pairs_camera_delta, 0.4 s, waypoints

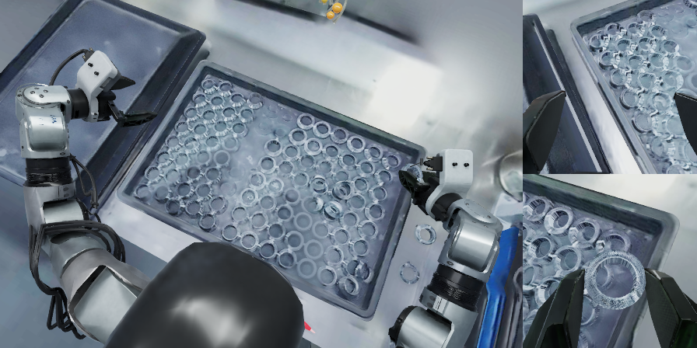R 292 2 630, -12 -47 87, 98 6 17, 39. L -230 -143 626, 65 -23 72, 58 76 -28, 82. Camera 710, 0 -33 -94

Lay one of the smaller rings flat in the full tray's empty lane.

R: position x=-158 y=-49 z=+13 rotation rx=+1.7 ry=-7.6 rz=-23.1 grip=-14
